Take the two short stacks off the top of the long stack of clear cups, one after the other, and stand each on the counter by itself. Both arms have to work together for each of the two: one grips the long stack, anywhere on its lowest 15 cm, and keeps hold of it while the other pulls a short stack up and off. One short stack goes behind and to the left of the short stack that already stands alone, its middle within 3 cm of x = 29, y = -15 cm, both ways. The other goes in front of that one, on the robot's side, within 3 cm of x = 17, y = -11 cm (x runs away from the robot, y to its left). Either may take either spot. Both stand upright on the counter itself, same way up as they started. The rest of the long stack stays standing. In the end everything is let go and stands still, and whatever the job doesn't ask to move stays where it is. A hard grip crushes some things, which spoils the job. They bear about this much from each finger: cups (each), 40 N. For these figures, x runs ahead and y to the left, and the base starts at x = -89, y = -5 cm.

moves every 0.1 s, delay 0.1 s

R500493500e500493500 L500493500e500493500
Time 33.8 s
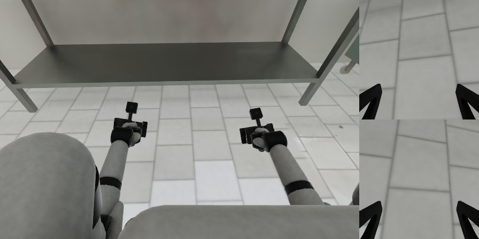C546 R581658386512568573598479503089e571602270 L442652392490563577598518498089e451602272

R500485501e500486500 L501486500e500486500
R500479501e500481500 L502480501e500481500
R500478500e500479500 L501478501e500479501
R500478500e500478500 L500478501e501478500
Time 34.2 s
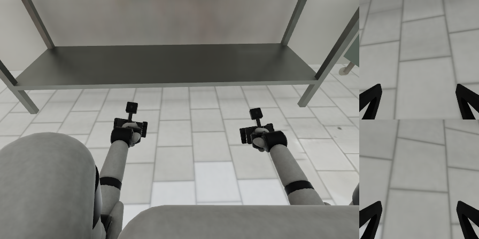C546 R581658386512568573598479503089e571603270 L442653392490563577598518498089e451603272

R500478500e500478500 L500478500e500478500
R500477500e500478500 L501478500e500478500
R500478500e500479500 L500478500e500479500
R500478501e500479500 L500478501e500479501
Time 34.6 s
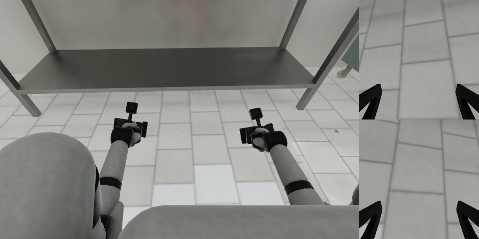C546 R581658386512568573598479503089e571603270 L442652392490563577598518498089e451603272

R500478501e500479500 L501479500e500479501
R500477501e500478500 L500479500e501478500
R500477500e500478500 L500478500e501478501
R500478500e500478500 L501479500e500478501
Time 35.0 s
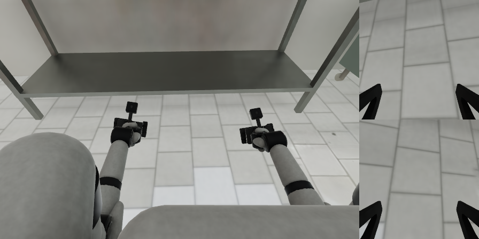C546 R581658386512568573598479503089e571603270 L443652392490563577598518498089e451603272

R500478500e500479500 L500479500e500478500
R500478500e500479500 L500479500e500479500
R500477501e500479500 L501479500e500479501
R501477501e500478500 L500479500e500478501
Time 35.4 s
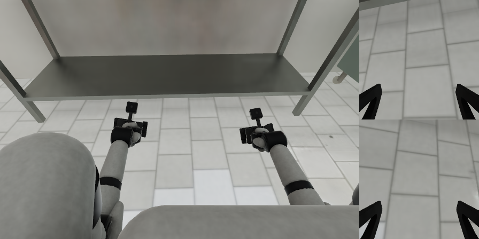C546 R581658386512568573598479503089e571603270 L443652392490563577598518498089e451603272

R500478500e500478500 L500479500e500478501
R500478500e500478500 L500478500e500478501
R500478500e500479500 L500478501e500479501
R500478500e500479500 L500479500e500479501
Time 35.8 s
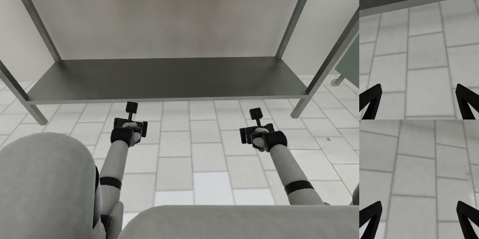C546 R581658386512568573598479503089e571603270 L443652392490563577598518498089e451603272

R500478501e500479500 L500479500e500479500
R500477501e500478500 L500479500e501478501
R500477501e500478500 L500479500e500478501
R501478500e500478500 L500478500e500478501
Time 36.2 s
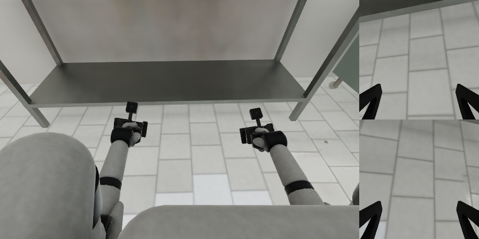C546 R581658386512568573598479503089e571603270 L443652392490563577598518498089e451603272

R500478500e500479500 L500478501e500479501
R500478500e500479500 L500479500e500479501
R500478500e500478500 L500479500e500479500
R501478500e500478500 L500479500e501478501
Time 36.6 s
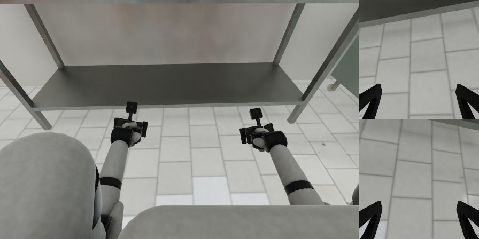C546 R581658386512568573598479503089e571603270 L443652392490563577598518498089e451603272

R501477501e500478500 L500478500e500478501
R500477501e500478500 L500478500e500478500
R500478500e500479500 L499479500e500479501
R500478500e500479500 L500479500e501479501
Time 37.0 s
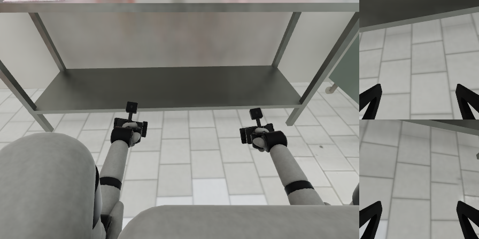C546 R581658386512568573598479503089e571603270 L443652392490563577598518498089e451603272

R500478500e500479500 L501479500e501479501
R500478500e500478500 L501479500e500478501
R501478501e500478500 L500479500e500478500
R500477501e500478500 L499479500e500479500
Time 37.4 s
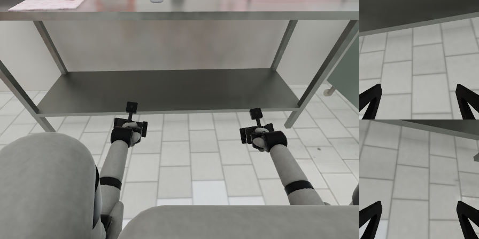C546 R581658386512568573598479503089e571603270 L443652392490563577598518498089e451603272

R501478500e500479500 L500479500e500479500
R500478500e500479500 L501479500e500479501
R500478500e500478500 L500479500e500478500
R501478500e500478500 L500479500e500478501
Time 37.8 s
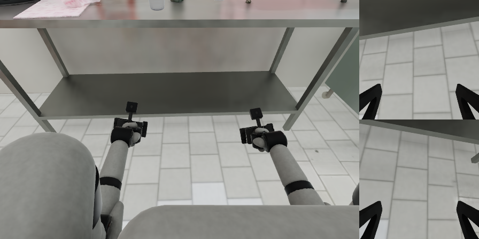C546 R581658386512568573598479503089e571603270 L443652392490563577598518498089e451603272

R500477501e500478500 L500478500e500478501
R500477501e500479500 L500478501e501479501
R500478500e500479500 L500479500e501479501
R501478500e500479500 L500479500e500479500
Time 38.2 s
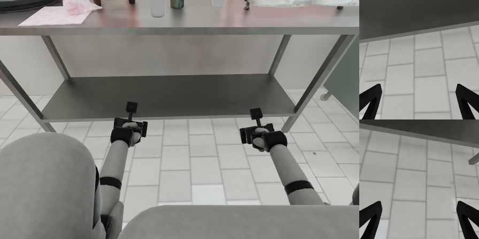C546 R581658386512568573598479503089e571603270 L443652392490563577598518498089e451603272

R501478500e500478500 L500479500e500478500
R500478500e500478500 L500479500e500478501
R500477501e500478500 L500478500e500478501
R500478501e500479500 L500478500e500479500
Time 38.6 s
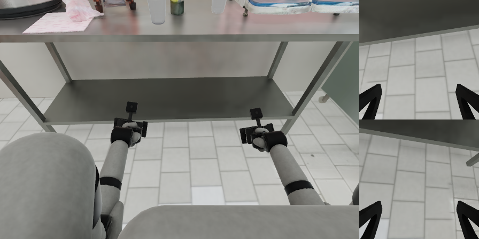C546 R581658386512568573598479503089e571603270 L443652392490563577598518498089e451603272

R501478500e501479500 L500479500e500479501
R500478500e500479500 L500479500e500479501
R500477501e500478500 L500479500e500478501
R500478500e500478500 L500479500e500478501
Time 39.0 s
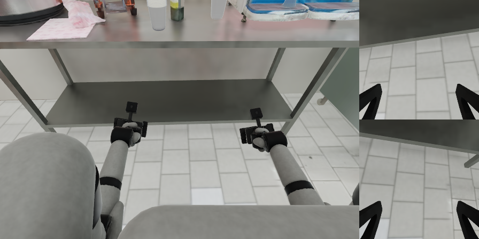C546 R581658386512568573598479503089e571603270 L443652392490563577598518498089e451603272

R500477500e500478500 L499478500e500478501
R500478500e500479500 L499478501e500479501
R500478501e500479500 L500479500e501479501
R500478501e500479500 L501479500e501479500
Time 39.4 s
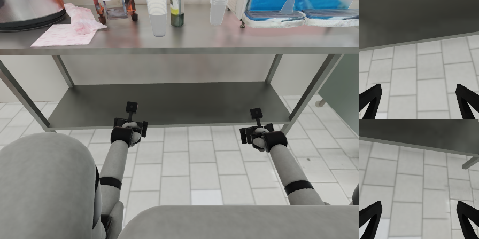C546 R581658386512568573598479503089e571604270 L443652392490563577598518498089e451604272

R500483500e500484500 L500485500e500484501
R500491500e500491500 L500492500e500491500
R500496500e500496500 L500497500e501496501
R500498500e500497500 Le501497501
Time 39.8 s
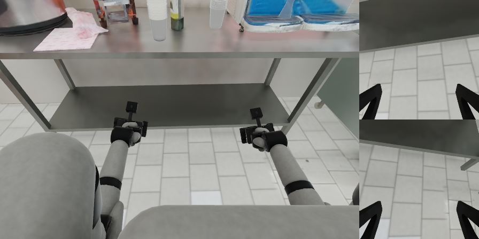C546 R581658386512568573598479503089e571603270 L443652392491563577598518498089e451603272

Re500498500 Le501498501
Re500498500 Le501498501
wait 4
R500492500e500492500 L500492500e500492500
R500485500e500485500 L500485500e500485500
R500480500e500480500 L499480500e500480500
R500479500e500479500 L500479500e500479500
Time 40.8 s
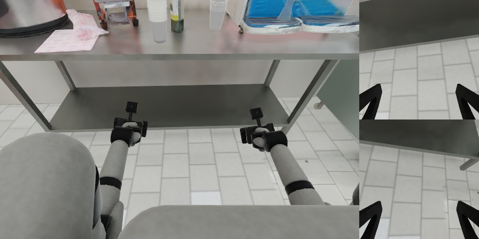C546 R581658386512568573598479503089e571603269 L443652392490563577598518498089e451603272

R500479500e500479500 L500478501e500479500
R500479500e500479500 L500478500e500479500
R500478500e500479500 L500479500e500479500
R500478500e500478500 L500478500e500478500
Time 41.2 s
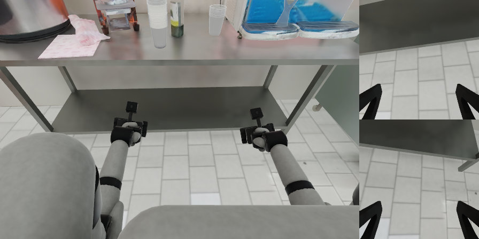C546 R581658386512568573598479503089e571603269 L443652392490563577598518498089e451603272

R500478500e500478500 L500479500e500478500
R500479500e500478500 L499479500e500478500
R500479500e500479500 L500479500e500479500
R500480500e500479500 L500479500e500479500
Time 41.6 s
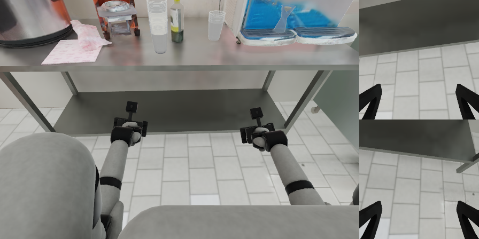C546 R581657386512568573598479503089e571603269 L443652392490563577598518498089e451603272

R500480500e500479500 L500479500e500479500
R500480500e500479500 L500479500e500478500
R500480499e500478500 L500479500e500478500
R500479500e500478500 L500479500e500478500
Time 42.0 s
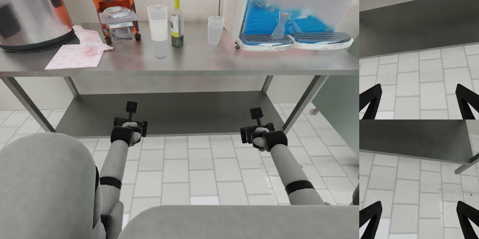C546 R581657386512568573598479503089e571603269 L443652392490563577598518498089e451603272

R500479500e500479500 L500479500e500478500
R500479500e500479500 L500479501e500479500
R500480499e500479500 L500479501e500479500
R500480499e500479500 L500479500e500479500
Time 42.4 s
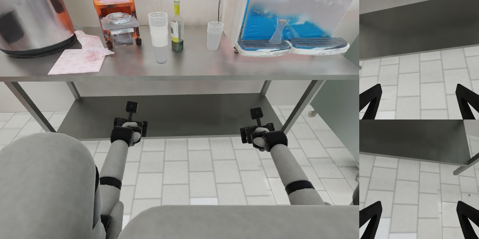C546 R581657386512568573598479503089e571603269 L443652392490563577598518498089e451603272

R500479500e500478500 L500478500e500478500
R500479500e500478500 L500479500e500478500
R500479500e499478500 L500479500e500478500
R500480500e499479500 L500479500e500479500
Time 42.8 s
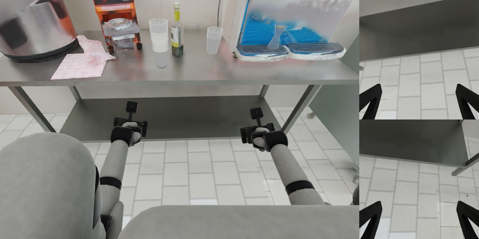C546 R581657386512568573598479503089e571603269 L443652392490563577598518498089e451603272

R500480500e500479500 L500479500e500479500
R499479500e500479500 L500479500e500479500
R500479500e500479500 L500479500e500478500
R500480500e499478500 L500479500e500478500
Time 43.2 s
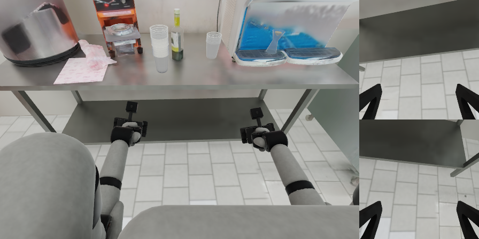C546 R581657386512568573598479503089e571603269 L443652392490563577598518498089e451603272

R500479500e499478500 L500479500e500478500
R500479500e500479500 L500478501e500478500
R499482500e500481500 L500480501e500481500
R500489500e500488500 L500488500e500488500
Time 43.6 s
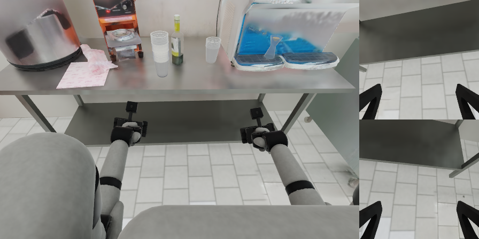C546 R581657386512568573598479503089e571604269 L443652392490563577598518498089e451604272

R499495500e499494500 L500495500e500494500
Re499498500 Le500497500
Re500499500 Le500499500
Re500499500 Le500499500
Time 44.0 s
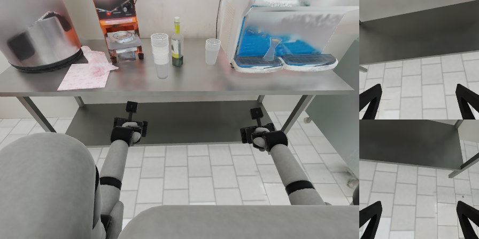C546 R581657386512568573598479503089e571603269 L443652392490563577598518498089e451603272

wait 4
R497494503501498500500 L502499499501501499500
R494488506501496500500 L504498498502503498500
R487474514502491501500 L508498496504505496500
R482462521504488502500 L509500493505507495500
R479451527506485502500 L514501489506509494500
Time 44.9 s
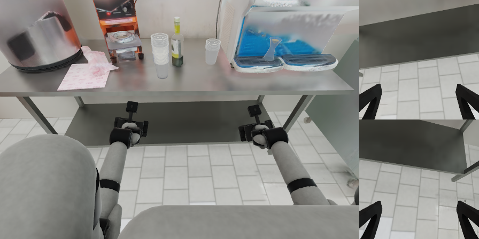C546 R576650390504566575597480513089e574601271 L446651391498559581599513492089e449604269

R476449526506483502500 L516500486507510493500
R473446522505481502500 L519497483507512492500
R471445519504480501500 L520495481507513492500
R470445514503480500500 L522492479508513493500
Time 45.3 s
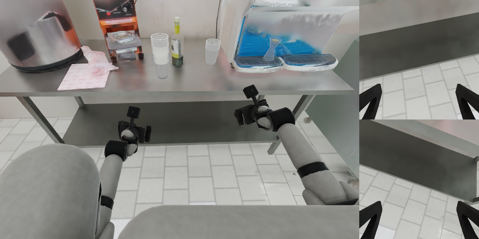C546 R566633398485561577593481533089e580595276 L453649387516551585598505479089e447606261

R468445509503479499500 L523491477508513493500
R467445502501478498500 L525490475508514493500
R467446497500478498500 L524489474508514493500
R469448490500478497500 L525486473507514493500
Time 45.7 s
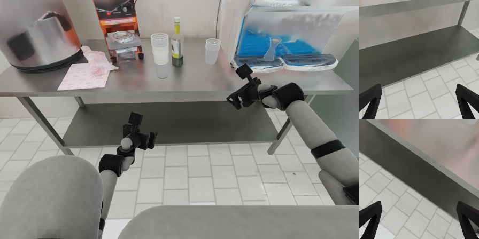C546 R551609401460560569576480562089e589584282 L465643377540535585591498458089e444606249

R470451484499477496500 L525486471507514494500
R473457476496477495500 L526483469508514494500
R476458472495478493500 L526483467508514494500
R479461467494479492500 L527482466507514494500
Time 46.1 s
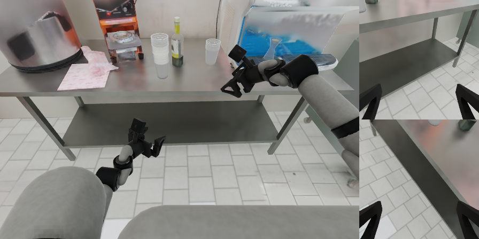C546 R538592392444566550551480584089e597570286 L476636365559521578580496440089e441605240

R482464463493480492500 L526482465507514494500
R489468457492481492500 L523482466507513495500
R492471452491481491500 L521483468506512495500
R497476453491484490500 L518484472505510496500
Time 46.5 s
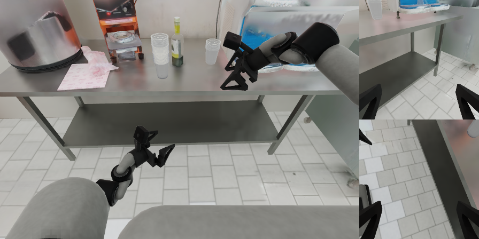C546 R531580374441577524523487596089e603555287 L486628352574509567567497426089e439604232

R500479456490486491500 L516485474505509496500
R503483463491489492500 L512488478504508497500
R503486469493491493500 L510491482503506498500
R502489477495494495500 L507493488503504498500
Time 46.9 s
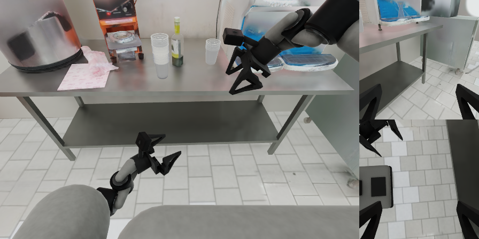C546 R531573358448585505505497600089e606544285 L491623344581502559559499419089e438602228

R501492484496496497500 L505494491502503498500
R501496492498498498500 L503497495
R500498496e501492498 L502498496e495496500
R500499497 L501498498e495497501
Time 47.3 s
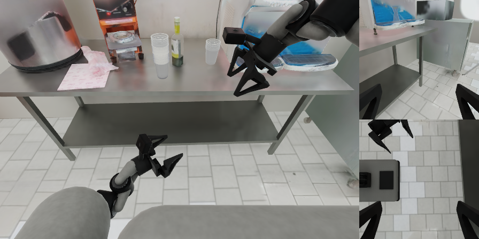C546 R531572354450587500502501600089e607540284 L492622342582500557557499418089e438602227

R501497500
R501498501
R500498501
R500498501
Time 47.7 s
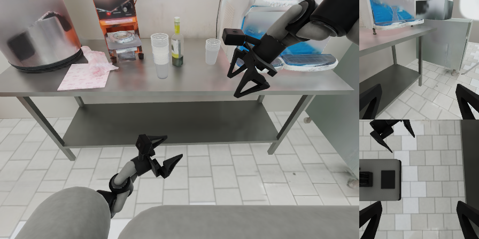C546 R531572354450587500502501600089e607539284 L492622341582500557557500418089e437601227

R500498501
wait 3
B505502501
B509503501
B514505500
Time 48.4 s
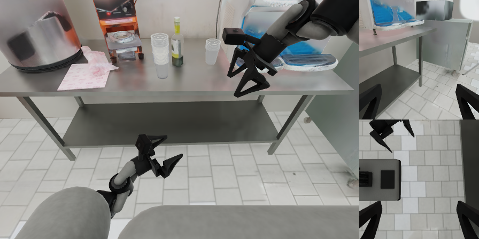C546 R531571354450587500502501600089e607539284 L492622341582500557557500418089e437601227

B517506500
B518506500
B518506500
B518506500
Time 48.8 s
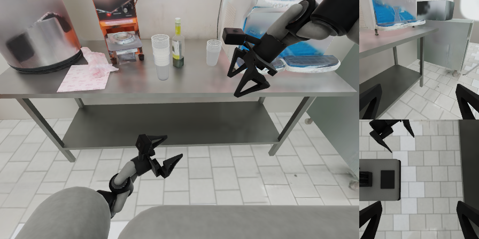C546 R531571354450587500502501600089e607539284 L492622341582500557557499418089e437601227

B518506500
B518506500
B518506500
B518507500
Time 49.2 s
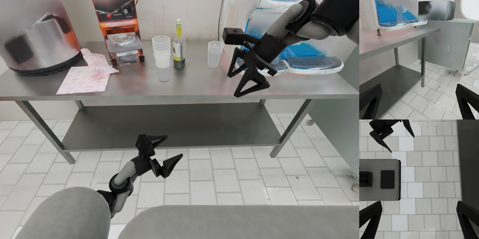C546 R531571354450587500502501600089e607539284 L492622341582500557557499418089e437601227

B518507500
B518507500
B518506500
B518506500
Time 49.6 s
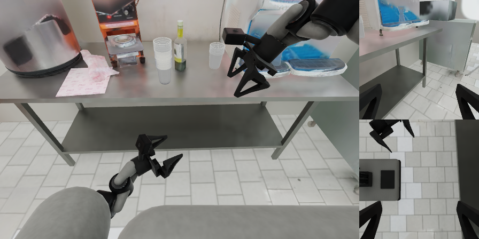C546 R531571354450587500502501600089e607539284 L492622341582500557557499418089e437601227

B518506500
B518506500
B518506500
B518507500
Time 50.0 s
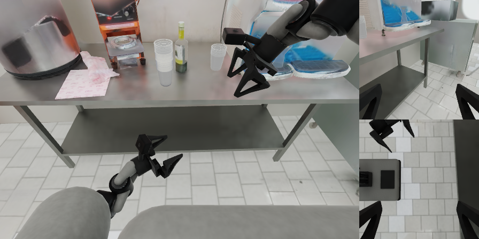C546 R531571354450587500502501600089e607539284 L492622341582500557557499418089e437601227

B518507500
B519507500
B519506500
B519506500
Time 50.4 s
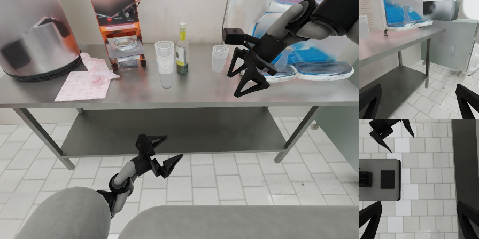C546 R531571354450587500502501600089e607539284 L492622341582500557557499418089e437601227

B518506500
B518506500
B518507500
B518507500
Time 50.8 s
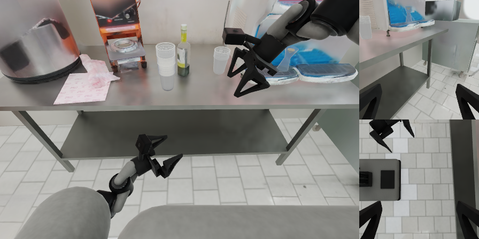C546 R531571354450587500502501600089e607539284 L492622341582500557557499418089e437601227

B518507500
B518506500
B518506500
B518506500
